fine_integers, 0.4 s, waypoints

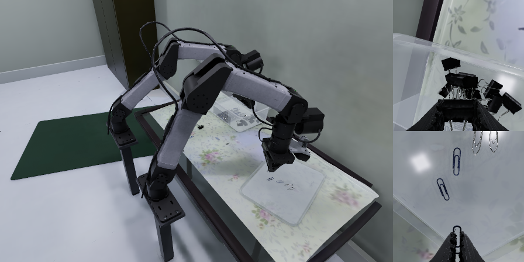R 341 -343 79, 0 1 -100, -42 -91 -1, 6. L 530 -27 103, 36 -24 -90, -92 -26 -30, 24. Camera -153 -679 631, 42 69 -59, 85 -52 0
34141,-34304,7910,-30598,6707,110,559,52998,-2703,10333,-23709,18860,-6928,2351

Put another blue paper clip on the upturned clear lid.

36231,-41732,4761,-29954,9351,-251,0,52735,-2794,5280,-23979,19351,-5510,0
